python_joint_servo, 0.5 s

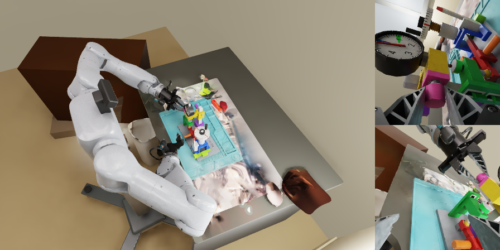R joints -13 -37 -48 -123 23 -10 -29, 273 32 101, 39 86 -31, 85 -21 48, 81. L joints 44 -16 -3 -97 23 -33 24, 411 142 139, 47 -87 -16, -33 0 -95, 22. Camera 68 -577 1118, 26 51 -82, 89 -45 0
right.servo_j([-0.219, -0.652, -0.840, -2.145, 0.401, -0.167, -0.513])
right.gripper.move(0.081)
left.servo_j([0.762, -0.285, -0.052, -1.696, 0.404, -0.576, 0.413])
left.gripper.move(0.022)

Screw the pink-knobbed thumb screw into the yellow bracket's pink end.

right.gripper.move(0.083)
left.servo_j([0.855, -0.376, -0.051, -1.570, 0.787, -0.365, 0.845])
left.gripper.move(0.006)
